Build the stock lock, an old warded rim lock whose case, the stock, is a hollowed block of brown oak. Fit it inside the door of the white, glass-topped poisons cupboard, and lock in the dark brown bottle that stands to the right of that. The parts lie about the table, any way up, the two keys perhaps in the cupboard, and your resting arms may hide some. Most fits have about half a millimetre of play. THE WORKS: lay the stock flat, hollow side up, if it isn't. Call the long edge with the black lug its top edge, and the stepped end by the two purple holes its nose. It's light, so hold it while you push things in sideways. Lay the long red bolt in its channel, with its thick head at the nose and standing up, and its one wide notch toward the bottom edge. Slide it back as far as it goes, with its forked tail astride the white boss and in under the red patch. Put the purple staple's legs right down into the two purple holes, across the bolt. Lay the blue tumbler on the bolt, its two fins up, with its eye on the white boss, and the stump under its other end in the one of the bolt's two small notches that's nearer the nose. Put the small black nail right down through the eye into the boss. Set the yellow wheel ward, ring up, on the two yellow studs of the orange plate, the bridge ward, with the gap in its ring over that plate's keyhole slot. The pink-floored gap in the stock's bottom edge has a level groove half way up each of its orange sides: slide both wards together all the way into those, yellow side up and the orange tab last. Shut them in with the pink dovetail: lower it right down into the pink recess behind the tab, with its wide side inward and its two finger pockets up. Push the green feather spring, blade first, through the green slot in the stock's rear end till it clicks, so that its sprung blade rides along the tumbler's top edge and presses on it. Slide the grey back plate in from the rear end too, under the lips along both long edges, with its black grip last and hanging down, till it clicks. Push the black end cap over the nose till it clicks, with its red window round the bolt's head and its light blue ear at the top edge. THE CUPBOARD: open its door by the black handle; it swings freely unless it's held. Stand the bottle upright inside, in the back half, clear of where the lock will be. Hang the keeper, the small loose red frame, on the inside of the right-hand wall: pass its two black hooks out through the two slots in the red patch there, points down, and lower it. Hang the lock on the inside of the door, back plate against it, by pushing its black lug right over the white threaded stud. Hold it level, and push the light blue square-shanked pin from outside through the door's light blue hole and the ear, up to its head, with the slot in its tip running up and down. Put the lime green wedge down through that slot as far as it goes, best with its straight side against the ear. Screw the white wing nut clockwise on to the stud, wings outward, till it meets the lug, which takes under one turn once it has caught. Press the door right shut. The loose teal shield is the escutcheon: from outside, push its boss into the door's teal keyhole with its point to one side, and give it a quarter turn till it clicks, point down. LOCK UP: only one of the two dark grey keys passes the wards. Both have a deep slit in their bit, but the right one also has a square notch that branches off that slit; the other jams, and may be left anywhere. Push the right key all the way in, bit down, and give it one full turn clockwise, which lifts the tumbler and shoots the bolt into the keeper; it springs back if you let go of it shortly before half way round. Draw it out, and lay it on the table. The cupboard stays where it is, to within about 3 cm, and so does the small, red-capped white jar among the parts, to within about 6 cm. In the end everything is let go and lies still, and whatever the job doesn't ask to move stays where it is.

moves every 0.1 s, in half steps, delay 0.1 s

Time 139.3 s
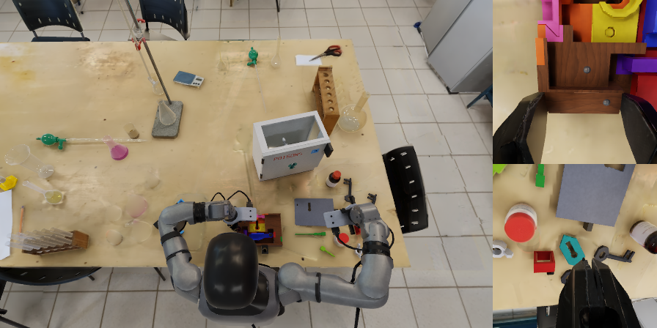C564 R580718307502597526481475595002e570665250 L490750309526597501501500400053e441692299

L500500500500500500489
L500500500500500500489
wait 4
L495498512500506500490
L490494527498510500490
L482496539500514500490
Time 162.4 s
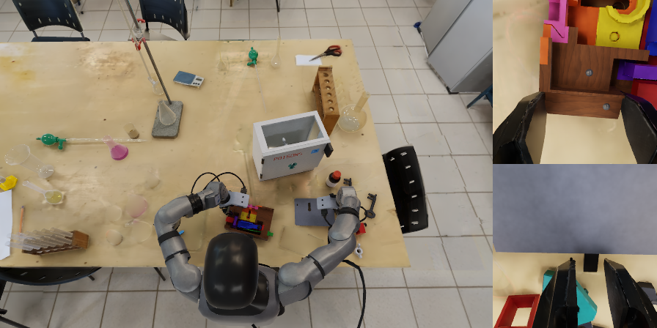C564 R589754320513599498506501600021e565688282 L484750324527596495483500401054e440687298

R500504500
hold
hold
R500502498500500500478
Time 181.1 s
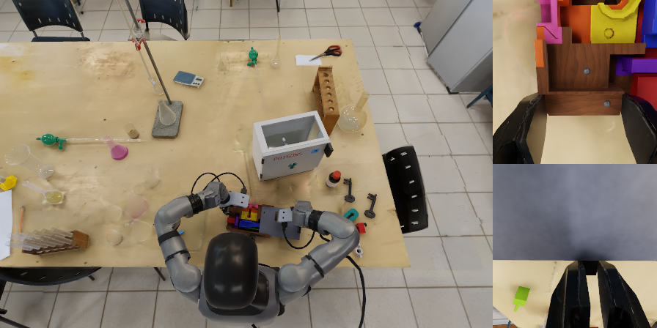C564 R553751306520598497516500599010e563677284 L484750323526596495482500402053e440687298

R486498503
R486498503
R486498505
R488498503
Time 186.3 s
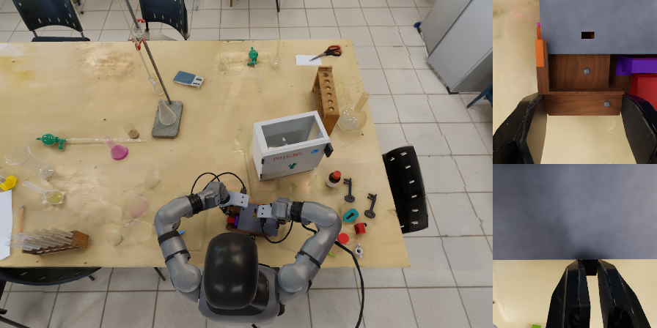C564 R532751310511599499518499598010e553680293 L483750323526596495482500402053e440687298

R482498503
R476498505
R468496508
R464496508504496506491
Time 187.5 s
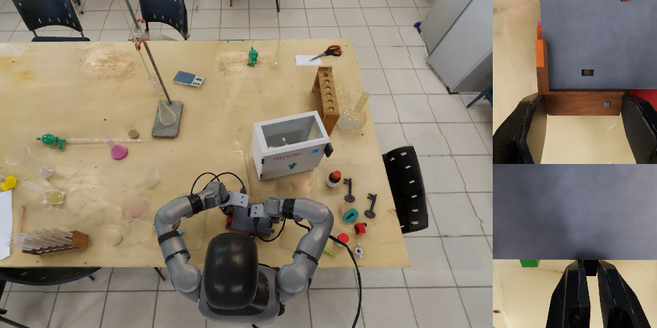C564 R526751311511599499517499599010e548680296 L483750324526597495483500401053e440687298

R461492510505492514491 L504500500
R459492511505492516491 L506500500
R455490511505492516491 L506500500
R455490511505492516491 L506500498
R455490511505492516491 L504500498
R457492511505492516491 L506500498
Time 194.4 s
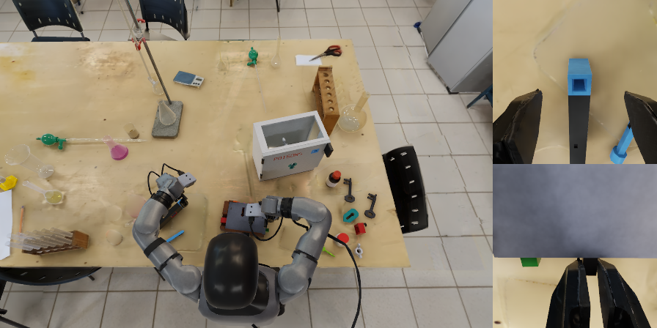C564 R520750312505600500514499599010e547679297 L432742329501600500572500431062e427681290

hold
hold
hold
L502500500500500498475
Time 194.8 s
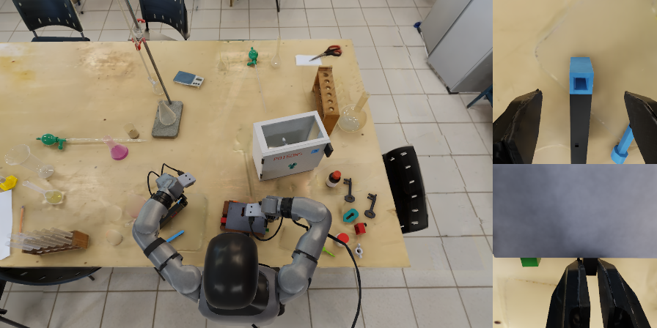C564 R520750312505600500514499599010e547679297 L431742329500600500572500431062e427681290

L500500500500500498475
L500500500500500500486
hold
L498512498
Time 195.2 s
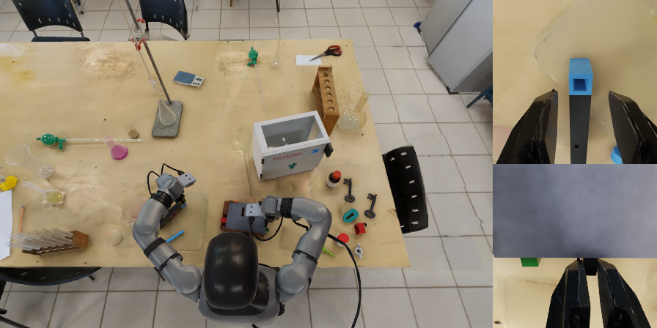C564 R520750312505600500514499599010e547679297 L432742329501600500572500431038e427681290

L498524498
L500532500
L506532504
L506528504
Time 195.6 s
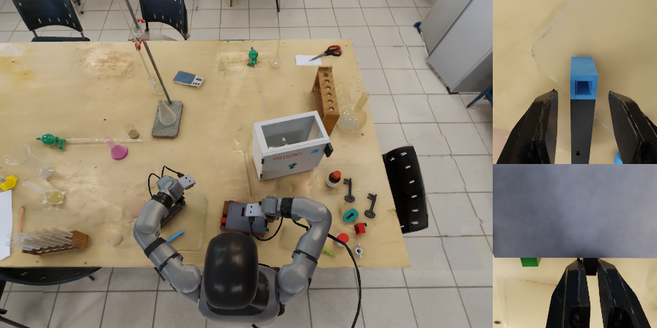C564 R520750312505600500514499599010e547679297 L430746328499600499572500431038e427683290

L504526504
L504518504
L506512504
L506504504
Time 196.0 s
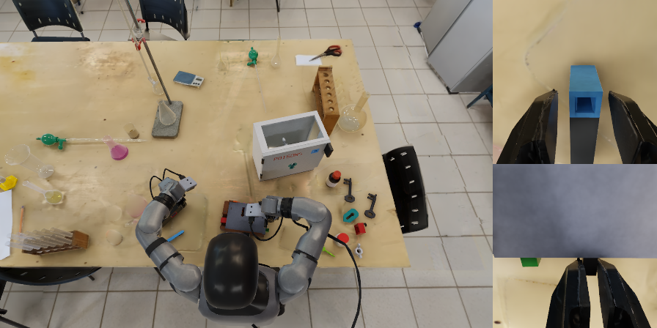C564 R520750312505600500514499599010e547679297 L430751329499600500572500431038e428686291

L506502502
L504502500
L504502500
L504500500
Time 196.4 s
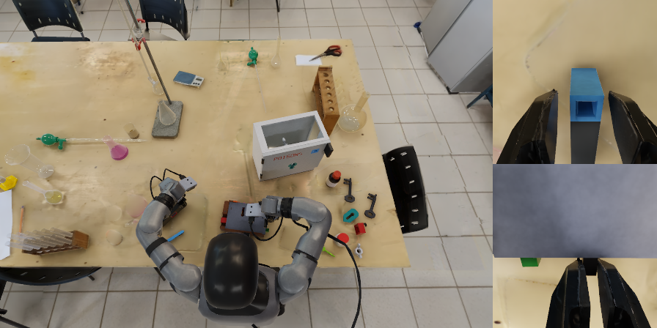C564 R520750312505600500514499599010e547679297 L431751329500600500572500431038e428686291

hold
hold
hold
L500500500500498500472
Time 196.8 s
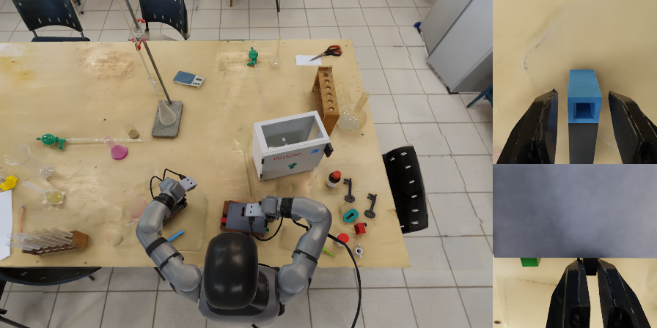C564 R520750312505600501514499599010e547679297 L431751329500600500572500431038e428686291

L500500500500498500472
L500500500500498500484
L500500500500500500490
L500500500500500500490
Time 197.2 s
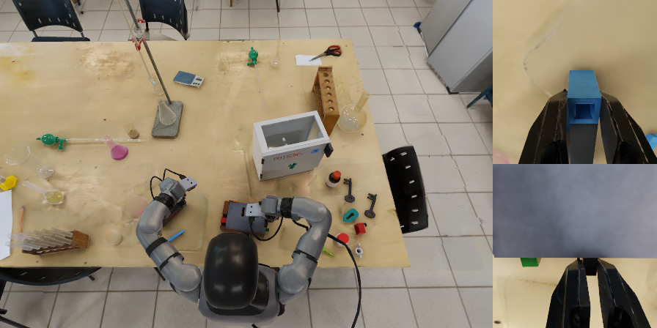C564 R520750312505600501514499599010e547679297 L431751329501600500572500431021e428686291

L500500500500500500490
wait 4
L500494500
L500490500
L502470500500502500490
L502452502500504500490
L512456497502530502490
L523476489500556504490
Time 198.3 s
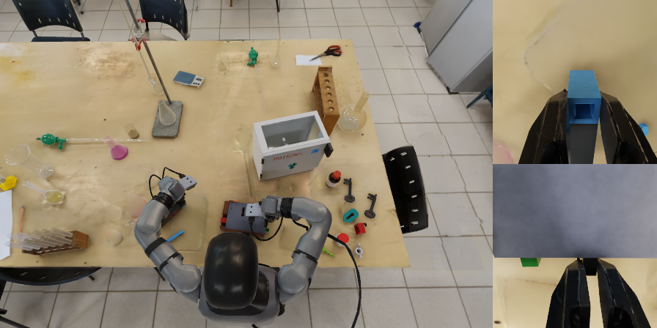C564 R520750312505600501514499599010e547679297 L432747328501600499571498430021e427683290

L535490482500574504490
L539494482500578504490
L539494482502578504490
L541494482502578504490
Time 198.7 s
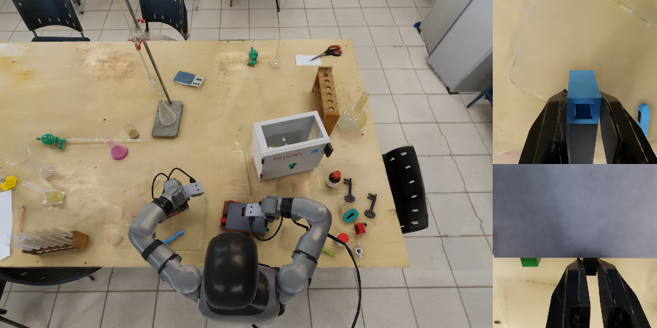C564 R520750312505600501514499599010e547679297 L437745324500600498539498408021e425680288

L541494480504578504490
L541494480504578504490
L541494478504578504490
L541494478504580504490
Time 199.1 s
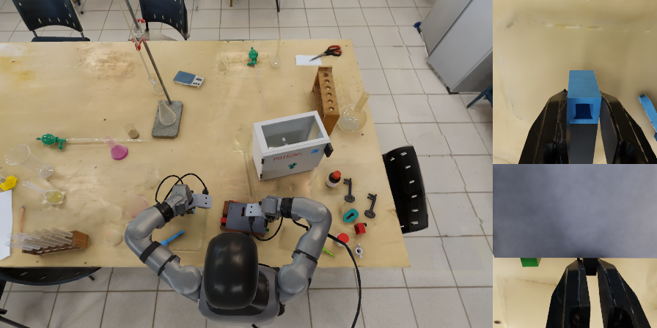C564 R520750312505600501514499599010e547679297 L444745320498600499495498400021e423678286

L541494478504580504490
L541494478504580504490
L541494476504578504490
L538494474504578504490
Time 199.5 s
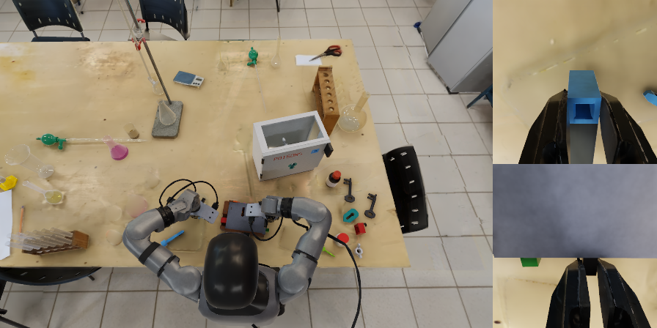C564 R520750312505600501514499599010e547679297 L450745315497600501451499413021e423677285

L538496474504578504490
L538498474504578502490
L538500472502578502490e502506504
L538502470502580502490e504506508
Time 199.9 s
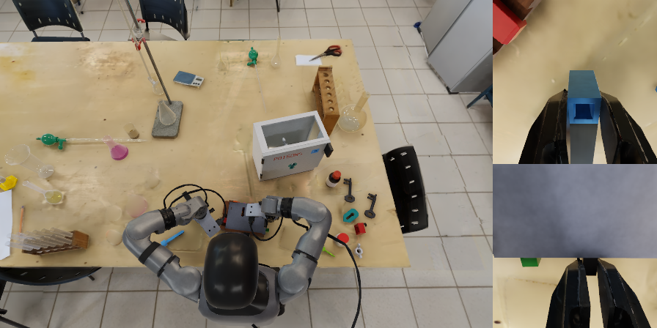C564 R520750312505600501514499599010e547679297 L456745310497600503418500442021e424676285

L538508470500580502490
L538514466498580502490
L534524464494576502490
L530530460490576501490
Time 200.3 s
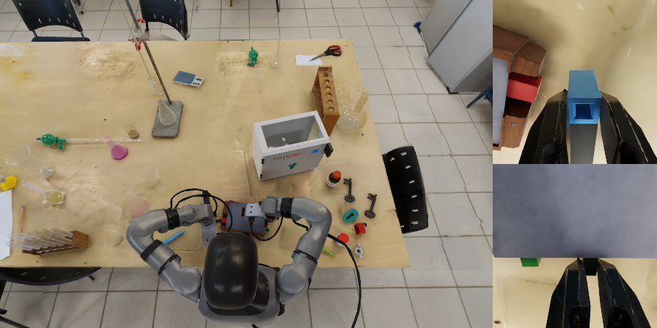C564 R520750312505600501514499599010e547679297 L463747306499600504401499485021e426677288

L526526466490554501490
L525516476492534502490
L517508485496514502490
L517506485496508498490
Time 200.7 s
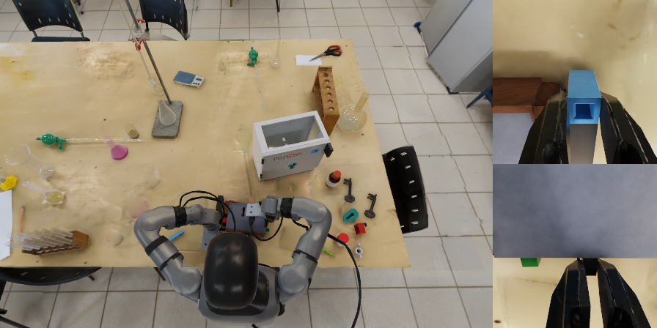C564 R521750312506600500515499599010e547679297 L467750302497600502401497514021e429679291

R496500500 L513504487496504494490
R496500500 L513504487496504494490
L513504487496504494490
L513504487496504494490
L513504487494504494490
L513504485494504494490
L513504487496504494490
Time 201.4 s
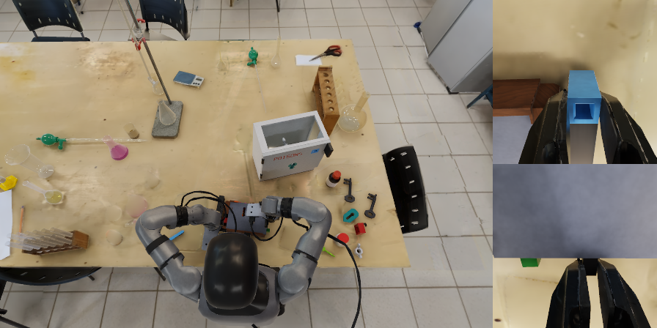C564 R521750311506600500515499599010e547680297 L467750302497600502401496515021e430679292

L513504487496504494490
L513504485496504494490
L513504485496504494490
L517506481494502494490
L521508477494502492490
